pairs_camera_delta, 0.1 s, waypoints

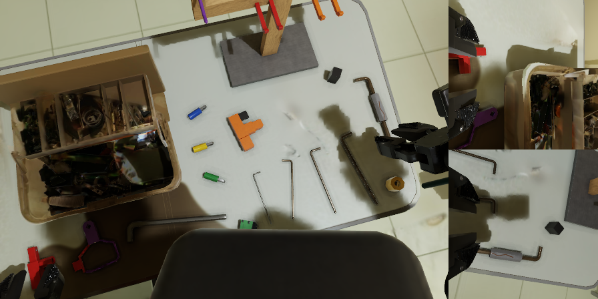R 358 -30 730, -22 -22 95, 90 -43 11, 27. L -382 248 687, -16 -54 82, 98 -21 5, 45. Camera 780, 0 -23 -97

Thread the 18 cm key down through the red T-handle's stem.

R: position x=+2 y=+3 z=+12 rotation rx=-2.8 ry=+1.4 rz=+0.2 grip=-1 | L: position x=-6 y=+19 z=+10 rotation rx=-0.4 ry=+0.0 rz=-1.1 grip=-1
